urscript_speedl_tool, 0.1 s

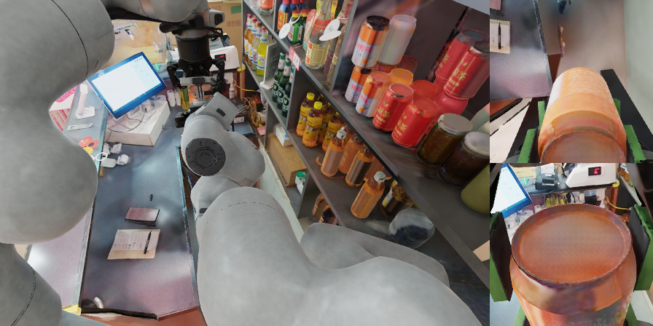R -120 463 625, -16 38 91, 99 -1 17, 64. L -120 410 624, 0 100 0, 98 0 18, 65. Camera 1144, 0 74 67, 100 0 0

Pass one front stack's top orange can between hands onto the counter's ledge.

speedl(in_tool([-0.001, -0.002, 0.003, 0.03, 0.01, 0.05]), a=5) # right
rq_move(0) # right
speedl(in_tool([0.000, 0.000, 0.000, 0.00, 0.00, 0.00]), a=5) # left
rq_move(125) # left
